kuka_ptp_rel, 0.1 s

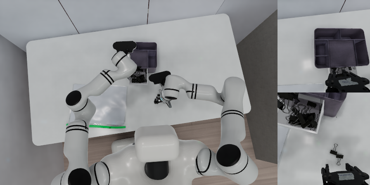R joints 54 98 -144 -91 58 79 67, 259 -117 54, 0 0 -100, 13 -99 0, 55. L joints -77 -108 -56 -51 -60 74 135, 425 17 116, 17 -10 -98, -13 -99 8, 24. Camera 119 28 1183, 17 -2 -98, -13 -99 0

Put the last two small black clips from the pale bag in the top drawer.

R: GRIP(54.8)
L: PTP_REL {A1 0.28, A2 -0.85, A3 0.28, A4 1.48, A5 0.32, A6 -1.34, A7 0.71}
L: GRIP(13.1)
